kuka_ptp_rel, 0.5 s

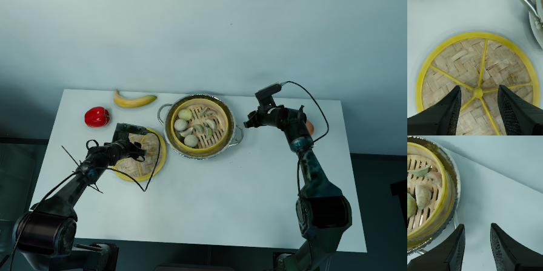R joints 6 110 -87 19 42 -33, 477 -187 161, 46 27 -84, 49 -87 -1, 30. L joints -6 94 -49 -12 21 12, 366 242 90, 46 -7 -89, -15 -99 0, 41. Camera 52 -27 982, 38 2 -92, 5 -100 0

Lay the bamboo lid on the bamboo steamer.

R: PTP_REL {A1 -0.16, A2 0.00, A3 -0.04, A4 0.24, A5 0.05, A6 -0.19}
R: GRIP(29.9)
L: PTP_REL {A1 -0.15, A2 3.16, A3 1.82, A4 -3.58, A5 -4.99, A6 3.47}
L: GRIP(34.2)
